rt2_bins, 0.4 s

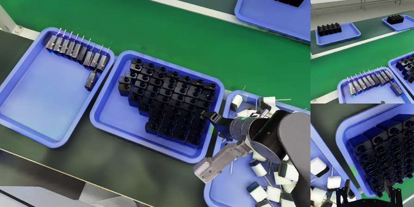R 372 -219 126, 24 29 -93, 34 87 36, 71. L 363 424 261, 75 -33 -57, -40 -92 0, 71. Camera 156 -113 763, 33 11 -94, 32 -95 0

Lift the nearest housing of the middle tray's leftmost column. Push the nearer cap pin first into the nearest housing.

0 106 90 104 83 141 174 0 128 128 128 128 128 128 0
